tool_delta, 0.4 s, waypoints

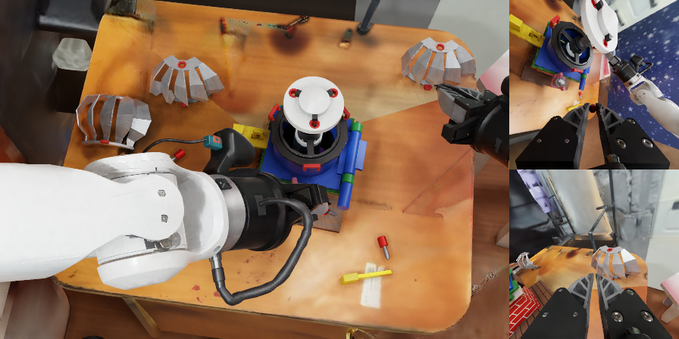R 254 847 466, -49 44 75, 87 32 38, 6. L 69 736 262, 68 67 29, 71 -71 -2, 10. Camera 924, 0 92 39, 100 0 0

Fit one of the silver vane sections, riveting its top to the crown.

R502506507495499503499 L500500500500500500490
